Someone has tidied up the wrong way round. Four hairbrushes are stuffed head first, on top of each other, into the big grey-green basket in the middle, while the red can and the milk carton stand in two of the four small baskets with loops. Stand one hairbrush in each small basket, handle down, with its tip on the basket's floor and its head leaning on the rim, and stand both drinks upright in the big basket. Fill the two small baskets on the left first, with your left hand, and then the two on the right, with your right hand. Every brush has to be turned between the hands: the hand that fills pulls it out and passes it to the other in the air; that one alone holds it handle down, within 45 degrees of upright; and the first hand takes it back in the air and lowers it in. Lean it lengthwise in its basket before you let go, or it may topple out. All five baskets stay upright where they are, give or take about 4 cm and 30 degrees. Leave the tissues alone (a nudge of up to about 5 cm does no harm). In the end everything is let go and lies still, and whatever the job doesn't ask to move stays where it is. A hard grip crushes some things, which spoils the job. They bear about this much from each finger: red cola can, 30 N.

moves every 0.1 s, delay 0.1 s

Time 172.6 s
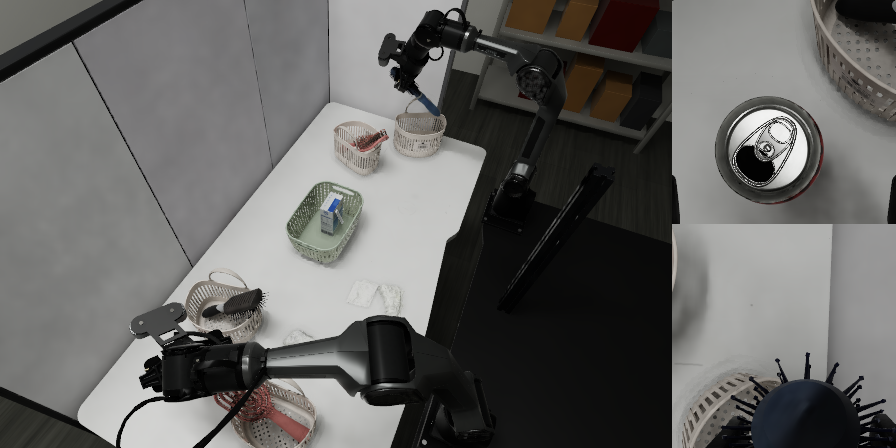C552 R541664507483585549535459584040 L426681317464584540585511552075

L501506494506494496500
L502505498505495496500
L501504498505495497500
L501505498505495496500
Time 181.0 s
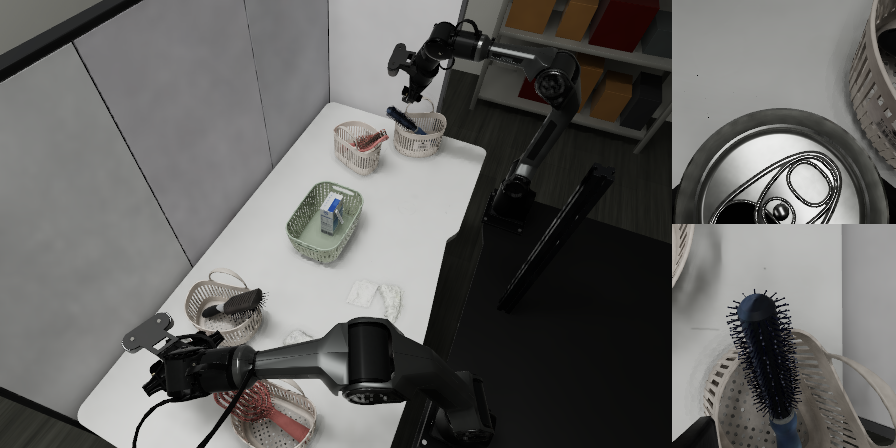C552 R547667499485585550539459582062 L420690321459582539572503569054

L503453500500488499500
L502462499499491500500
L503463503499491500500
L503461507500491501500
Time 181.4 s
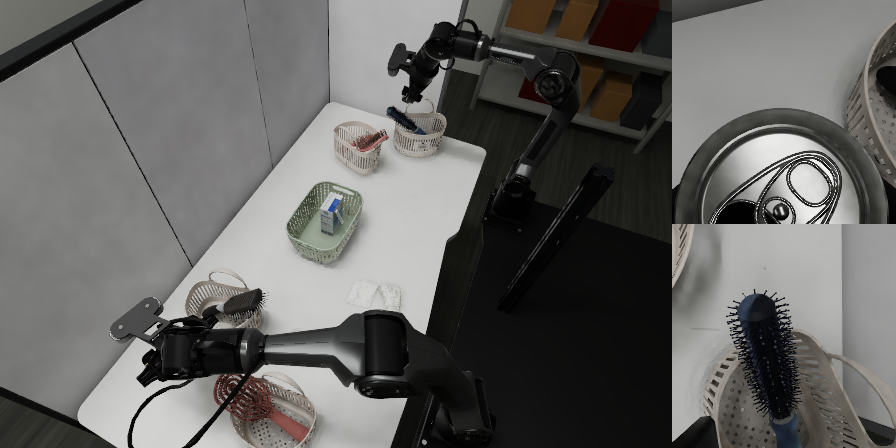C552 R547667499485585550539459582062 L420678322455582534564503577054

L503459509500491501500
L504460517500495502500
L505464525500498503500
L505470527
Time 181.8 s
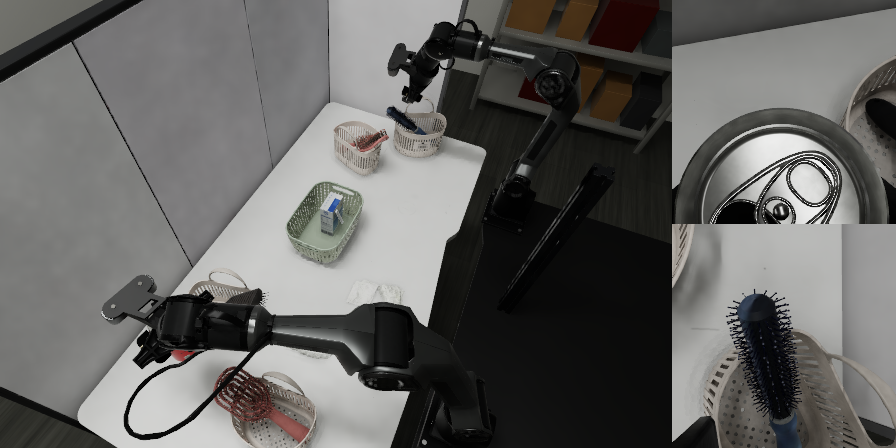C552 R547667499485585550539459582062 L421666328451581532558503581054

L506474532500502504500
L506478534500504504500
L506481538500506505500
L504484527500504504500
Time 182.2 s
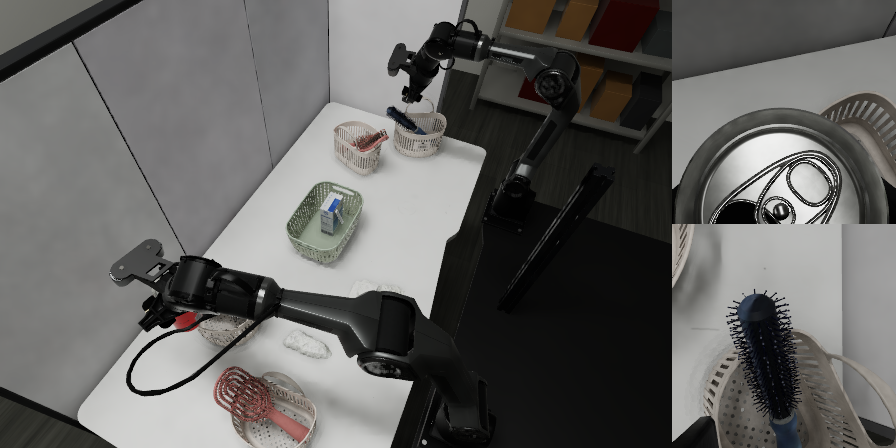C552 R547667499485585550539459582062 L422659340449579535562505578054

L506486527500504504500
L507486530501504504500
L508484536501505504500
L505485528501504504500
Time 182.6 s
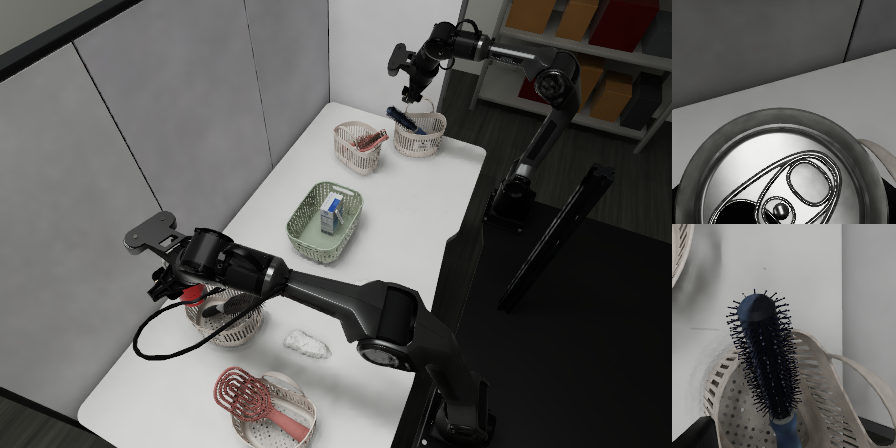C552 R547667499485585550539459582062 L425656351449577540567506574054

L506485527501504504500
L509487529501504504500
L511486534501505504500
L508488527501504504500
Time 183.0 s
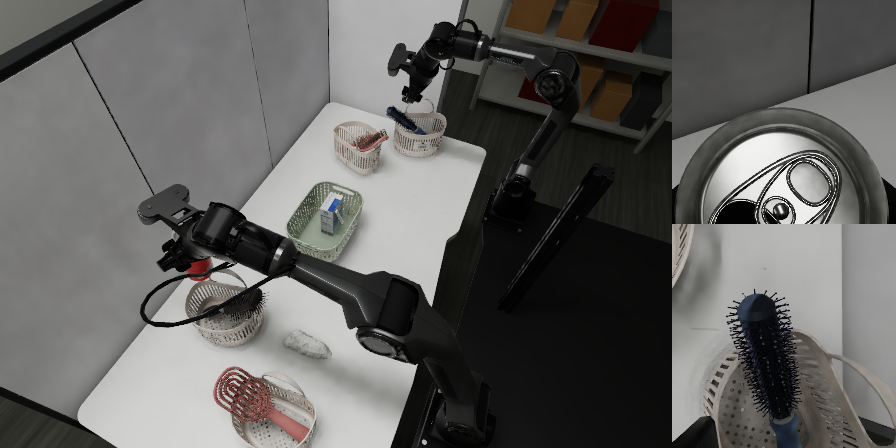C552 R547667499485585550539459582062 L428652362449574544571507570054

L510488527501504504500
L513490528501505503500
L517489534501506503500
L511490524501504503500
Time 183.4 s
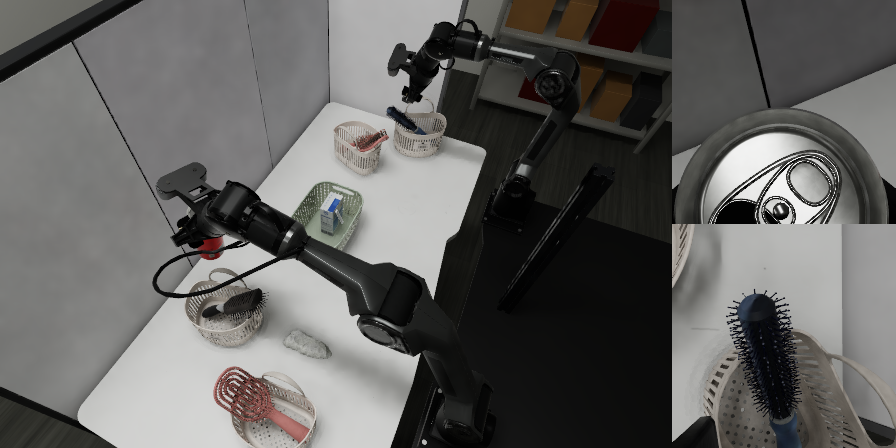C552 R547667499485585550539459582062 L433650372451572549576507565054

L514496522500504502500
L518501523499505500500
L524503528499506500500
L518499521499504500500
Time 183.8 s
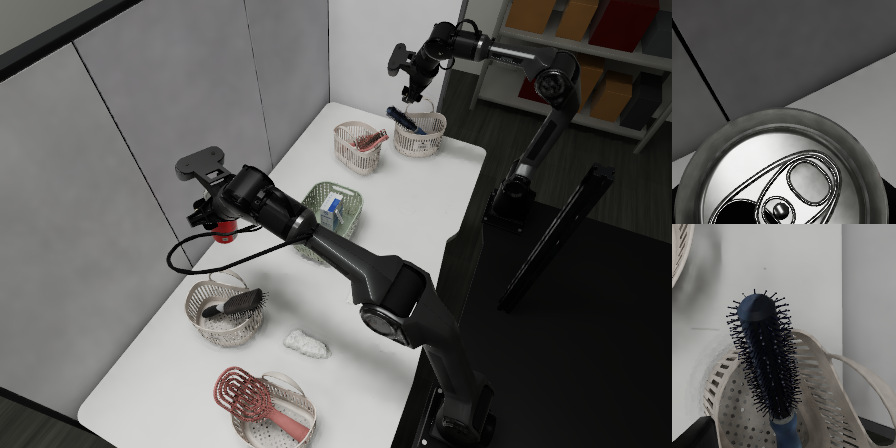C552 R547667499485585550539459582062 L440650381455573552580507559054

L520501519499504500500
L523502519498505499500
L529505523497507498500
L523503517498505499500
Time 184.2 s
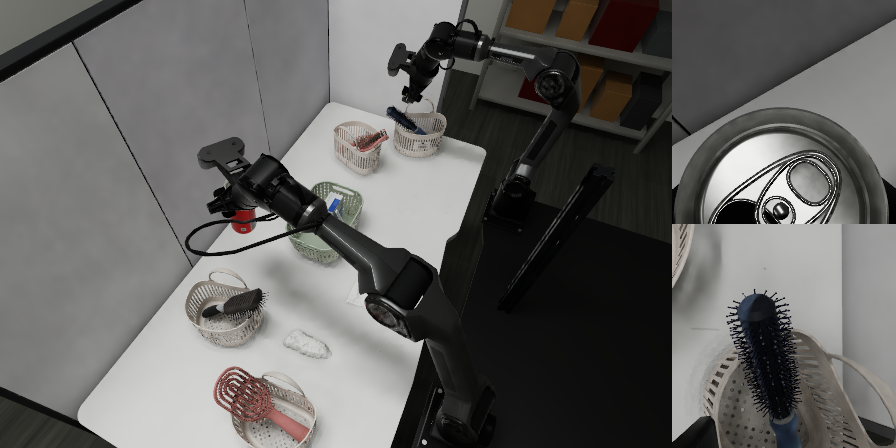C552 R547667499485585550539459582062 L447652390460574554584506553054

L525505515498505498500
L528506515497505498500
L533506519497507498500
L526503515498505499500
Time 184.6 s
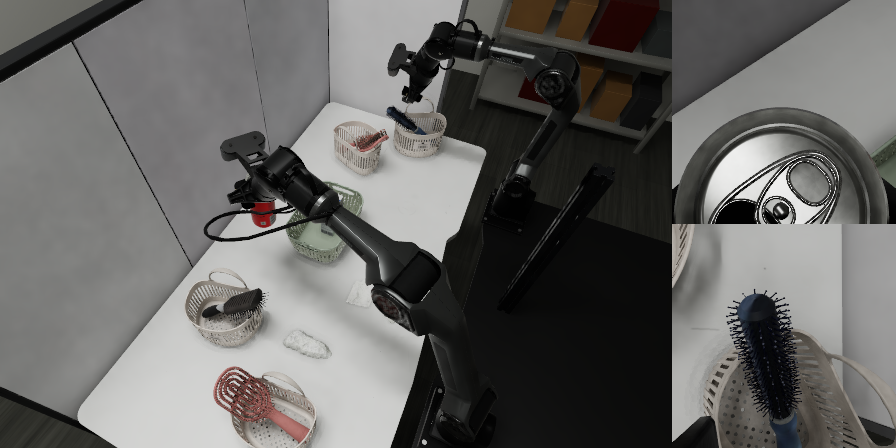C552 R547667499485585550539459582062 L457656396467577554588504547054

L526503513498505499500
L529504513497506499500
L532505515497507499500
L526503512497506500500
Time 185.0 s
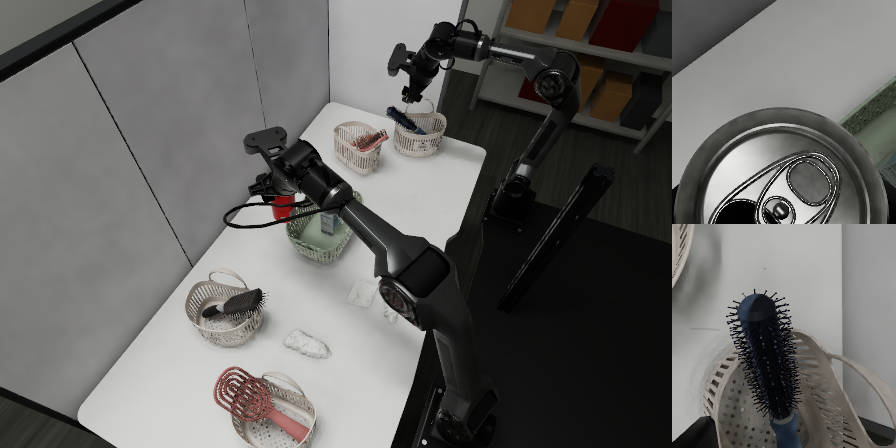C552 R547667499485585550539459582062 L467659402474580555592503539054

L523501509498504500500
L520501506498503500500
L518501505498503500500
L515500505498503500500
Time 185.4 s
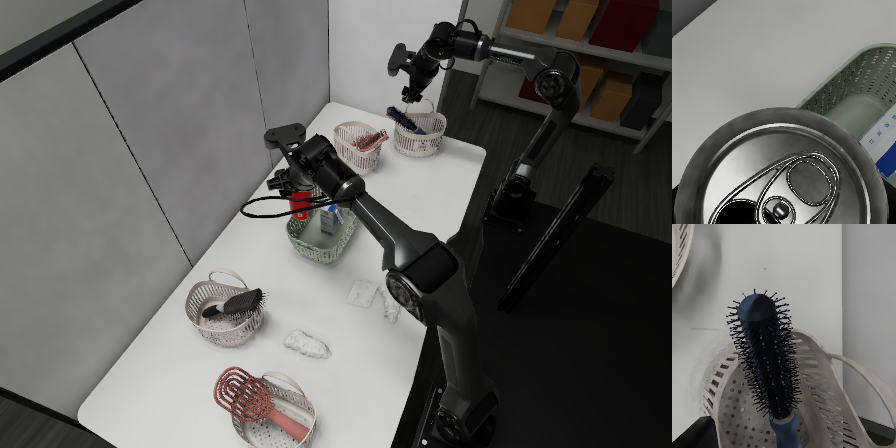C552 R547667499485585550539459582062 L475661406479581554594502534054

L512499503
L509498501499502500500
L508499500
L507498500499501501500
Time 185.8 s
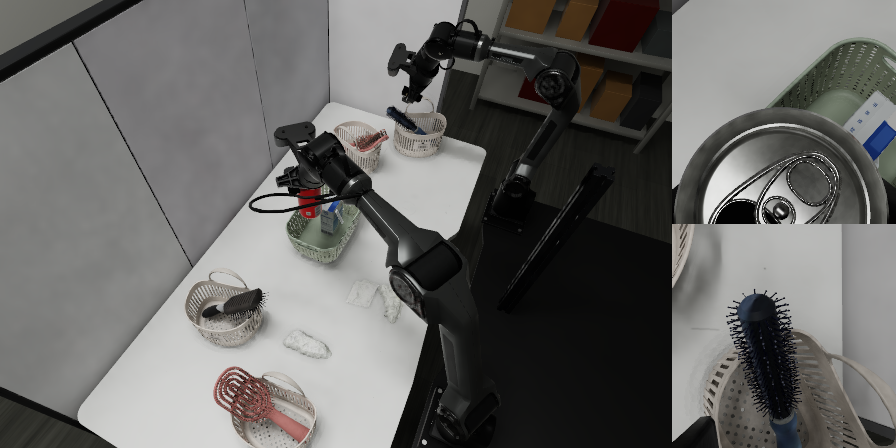C552 R547667499485585550539459582063 L478662407480582554595502531054

L509498501499502500500
L509497501
L506497500
L504497499
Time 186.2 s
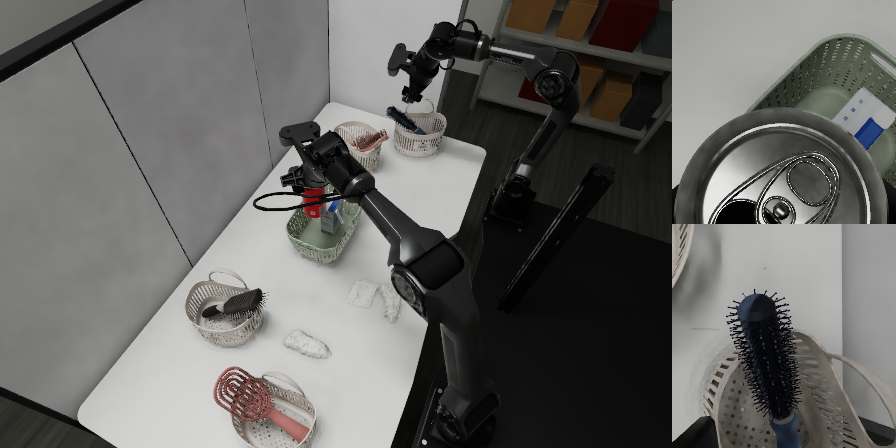C552 R547667499485585550539459582063 L481663408482583553596502529054

L501496498
L500496497
L500495497
L500495498
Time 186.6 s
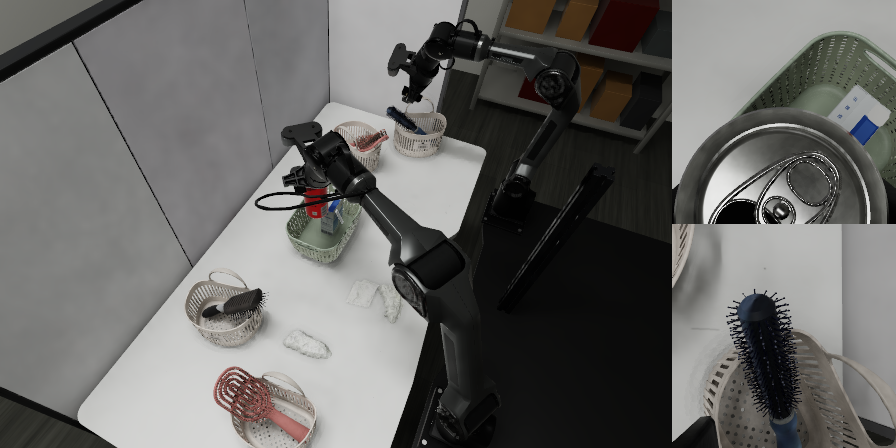C552 R547667499485585550539459582063 L482663408482583553596502529054

L499496498
L499498499
L500499499
hold
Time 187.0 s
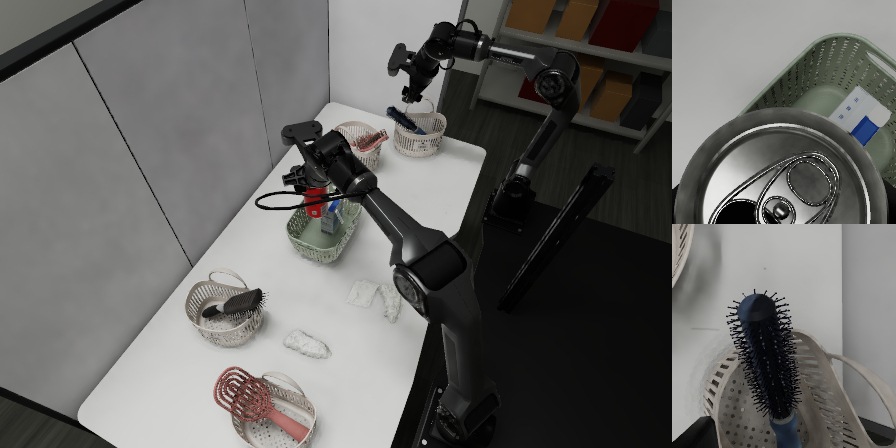C552 R547667499485585550539459582063 L481662408482582553596502529054

hold
hold
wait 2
L500508500499502500500
L500515500499504500500
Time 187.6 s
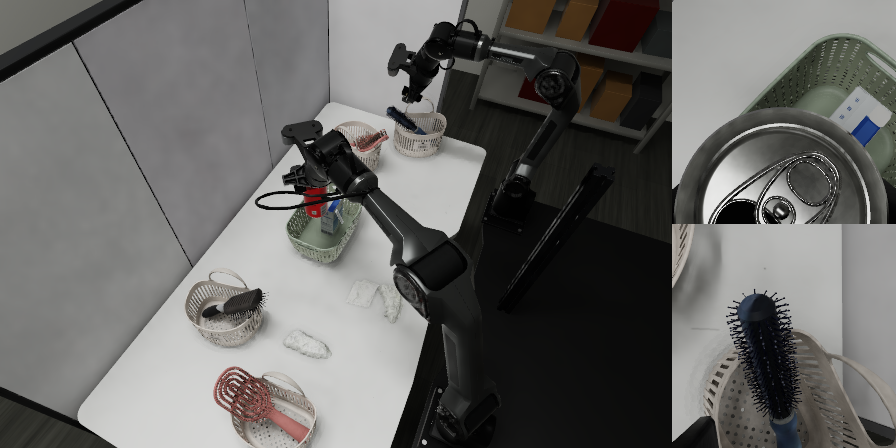C552 R547667499485585550539459582063 L482662408482583553596502529054

L500528501499507500500
L499536503501509501500
L497533503502508501500
L495534503502506501500
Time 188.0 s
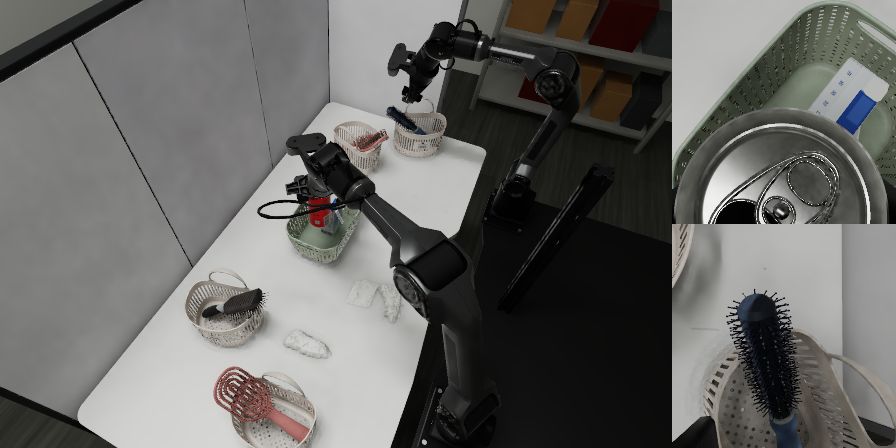C552 R547667499485585550539459582063 L484673407487584552598502520054

L494537503502504501500
L494539503502503501500
L494540503
L494536502
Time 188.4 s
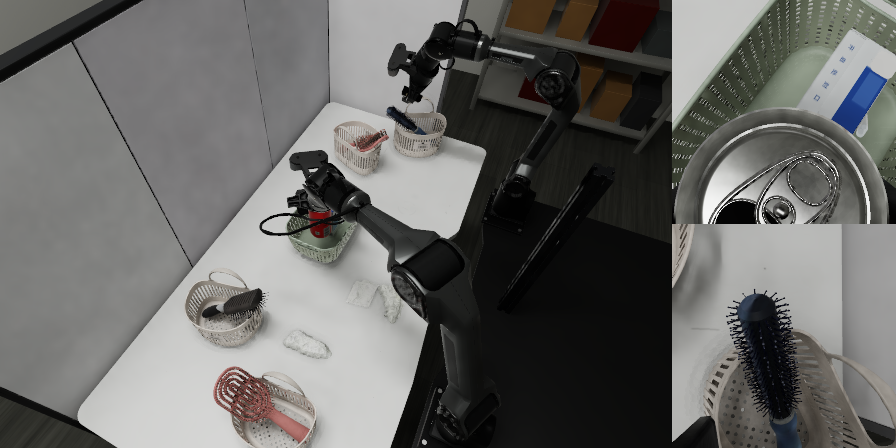C552 R547667499485585550539459582063 L484684408489584554599503516054

L494531502
L494524502
L493520502
L494517501
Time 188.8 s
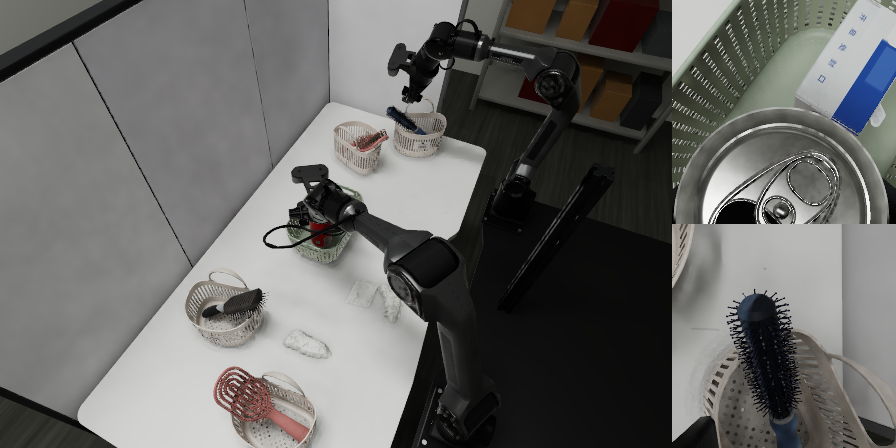C552 R547667499485585550539459582063 L484692408489583554599503515054

L494516501
L494515500
L494514500
L495511500
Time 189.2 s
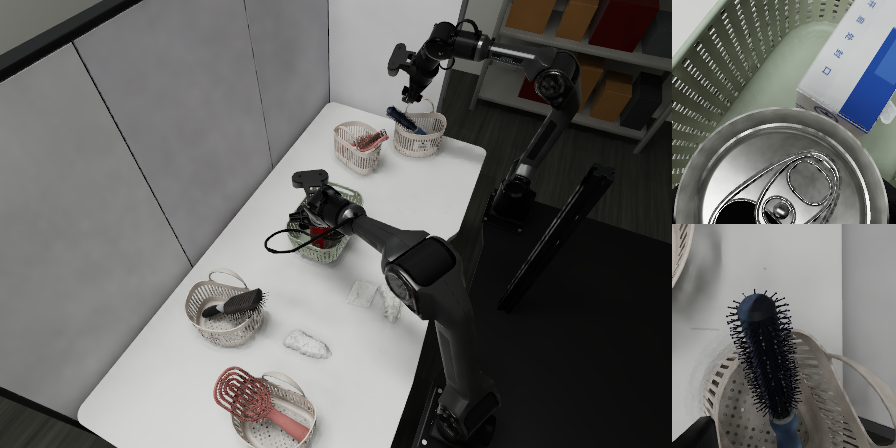C552 R547667499485585550539459582063 L483696408489583554599503515054

L495511500
L495512500
L495510500
L495508500
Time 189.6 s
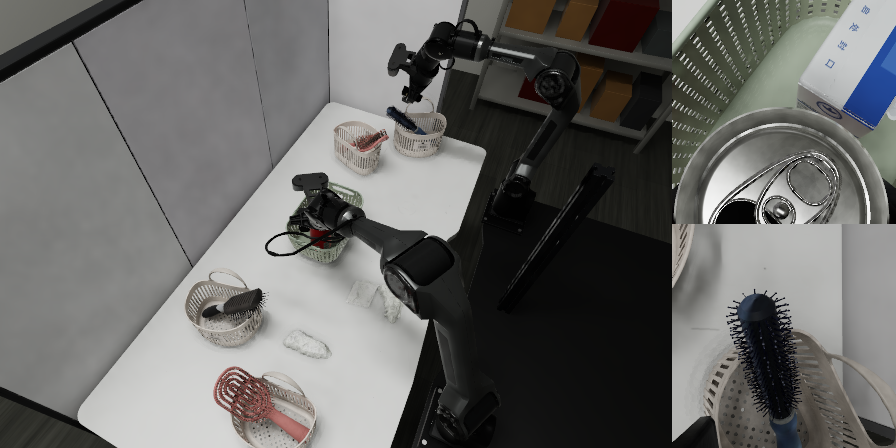C552 R547667499485585550539459582063 L483698408489583554599503515054

L495506500
L495505500
L495505500500499500524
L496504499500499500524
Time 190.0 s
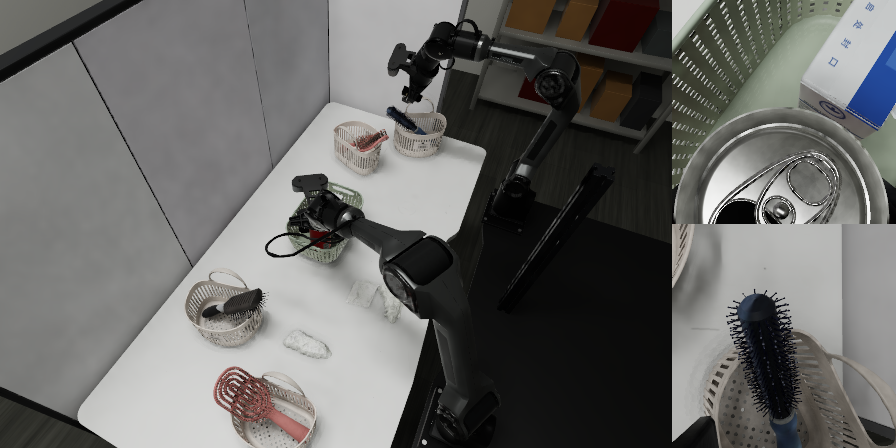C552 R547667499485585550539459582063 L483699408489583555599503515064

L497502499500499500514
hold
hold
hold
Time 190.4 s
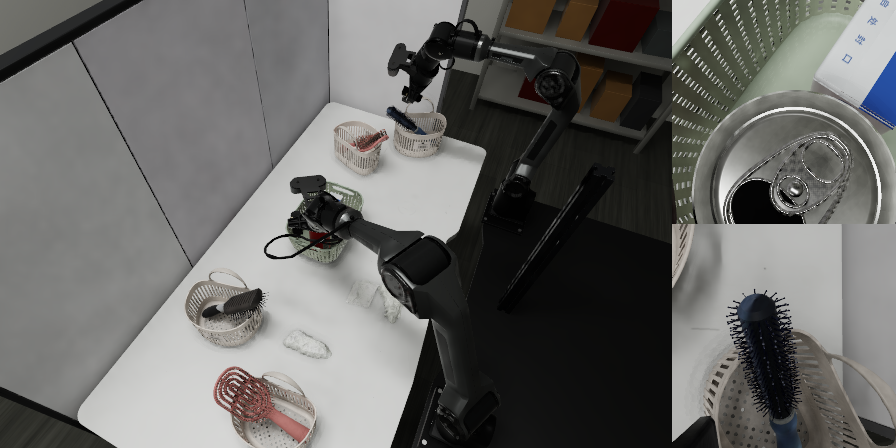C552 R547667499485585550539459582063 L482699408488583555599503516077

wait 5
L500497499
L500494497
L501484494
L502475491
L504460489
L504450487
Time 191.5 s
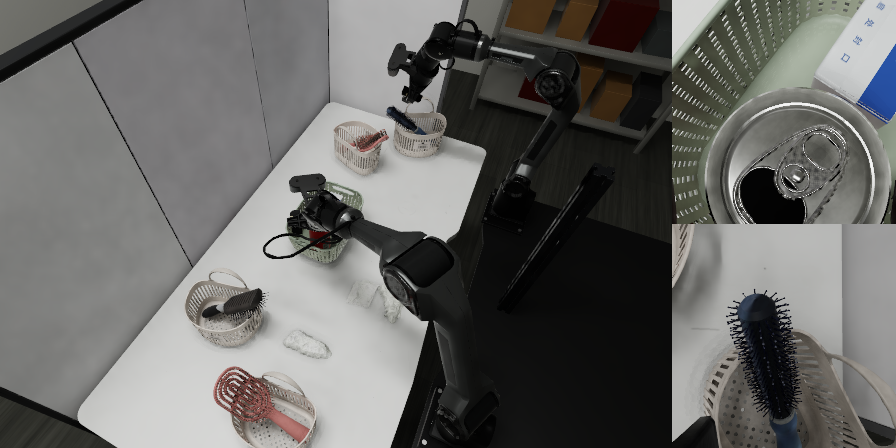C552 R547667499485585550539459582063 L482694406489583555599503516077

L503442487
L503438486
L503443487
L504450488
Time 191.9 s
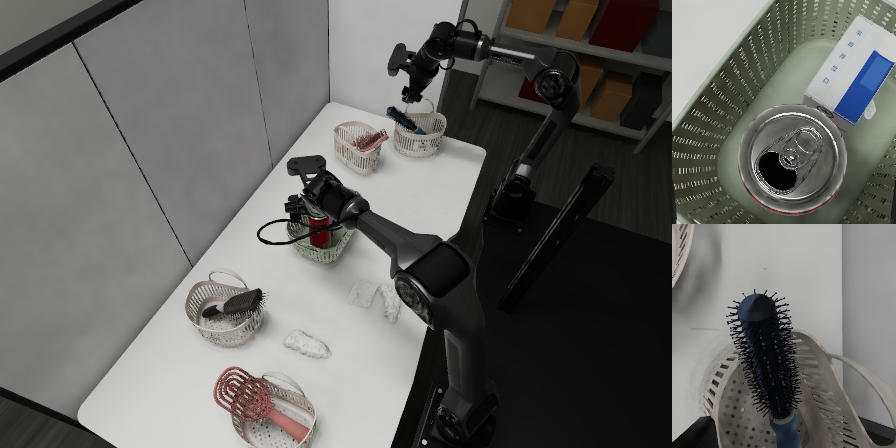C552 R547667499485585550539459582063 L483676403488582555599503516077

L503464490
L503474491
L502484493
L501490495
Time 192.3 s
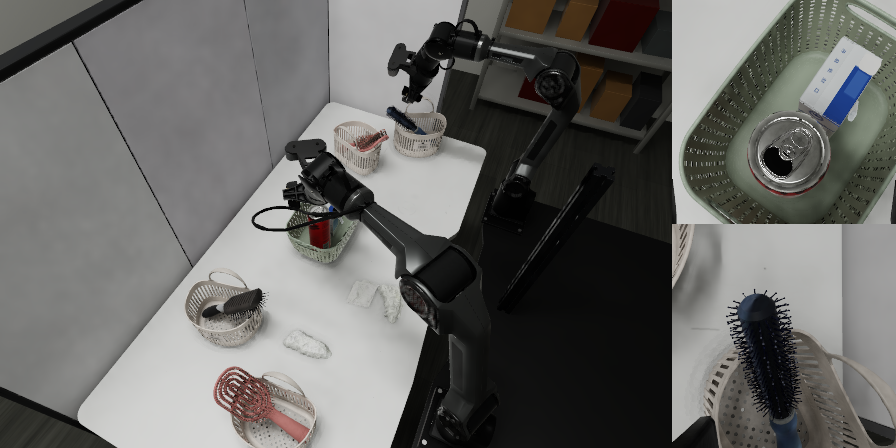C552 R547667499485585550539459582063 L483668402489583555599503516077

L501493496
L500493496
L500493496
L500494496
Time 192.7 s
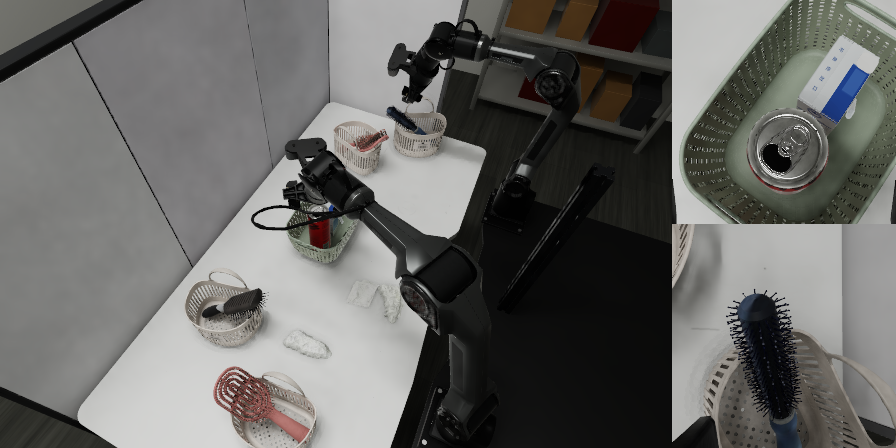C552 R547667499485585550539459582063 L483667401489583555599502516077

L500494498
L500496499
hold
hold
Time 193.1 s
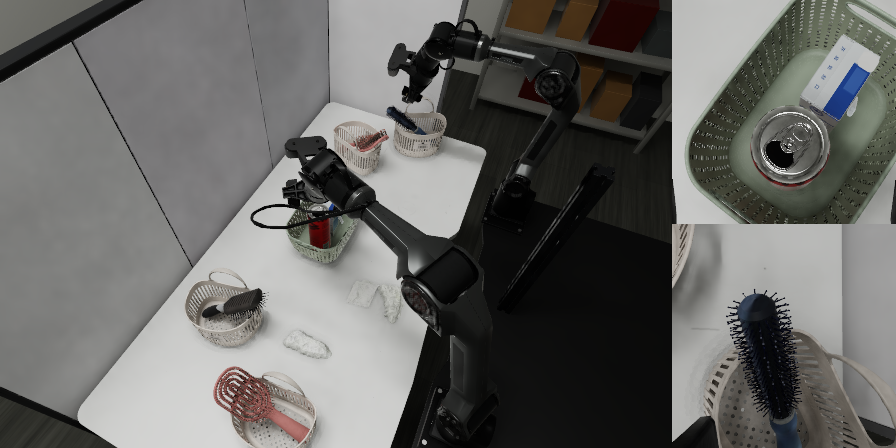C552 R547667499485585550539459582063 L483665401488583555599503516077

hold
hold
hold
hold
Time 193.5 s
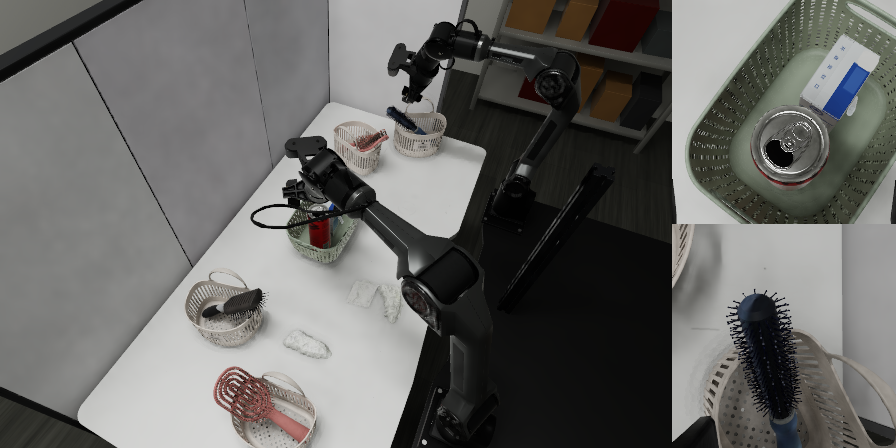C552 R547667499485585550539459582063 L483665401488583554599503516077

hold
hold
hold
hold
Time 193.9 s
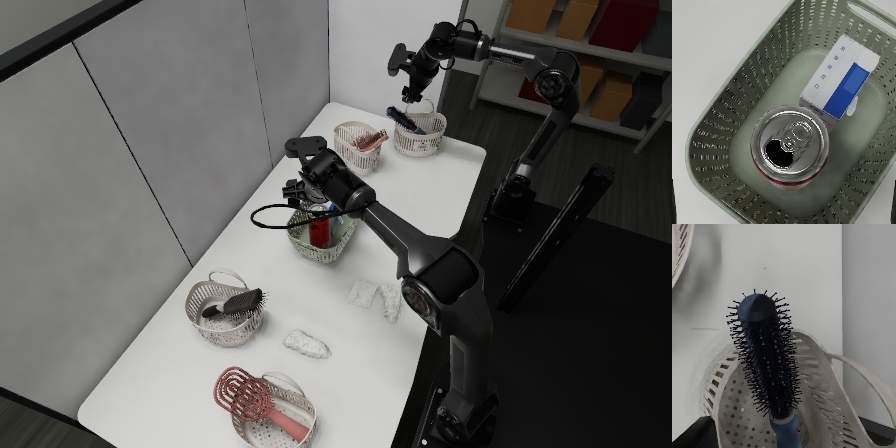C552 R547667499485585550539459582063 L483665401488583554599503516077

hold
hold
hold
hold
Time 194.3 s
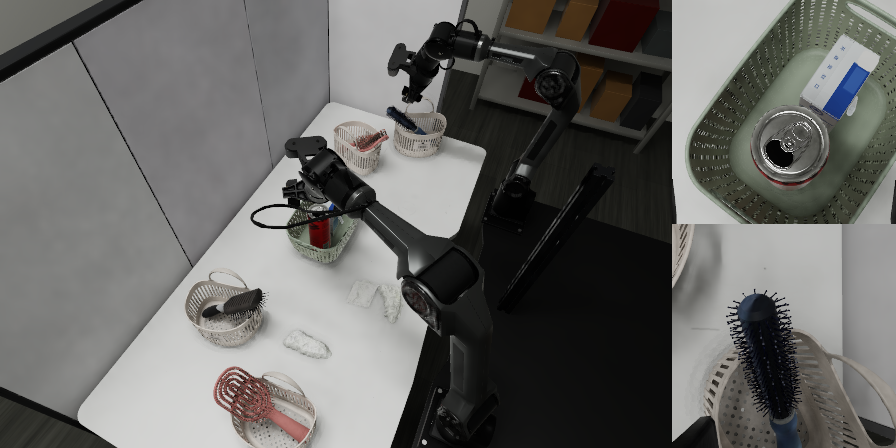C552 R547667499485585550539459582063 L483665401488583554599503516077

done
